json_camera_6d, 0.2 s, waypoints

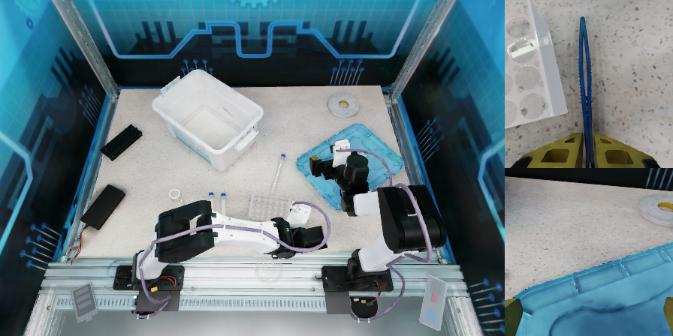R 256 -42 1025, -20 -59 78, 97 -21 8, 93. L 124 192 954, 20 -5 98, 92 35 -18, 5. Camera 953, 0 -50 -87
{"right": {"position": [0.256, -0.042, 1.025], "rotation": [-0.117, -0.777, -0.618, 0.973, -0.213, 0.084], "gripper": 0.093}, "left": {"position": [0.124, 0.192, 0.954], "rotation": [0.333, -0.936, -0.113, 0.921, 0.349, -0.175], "gripper": 0.005}}

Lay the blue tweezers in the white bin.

{"right": {"position": [0.256, -0.043, 1.025], "rotation": [-0.117, -0.777, -0.618, 0.973, -0.213, 0.084], "gripper": 0.093}, "left": {"position": [0.128, 0.182, 0.939], "rotation": [0.316, -0.940, -0.130, 0.921, 0.336, -0.196], "gripper": 0.000}}
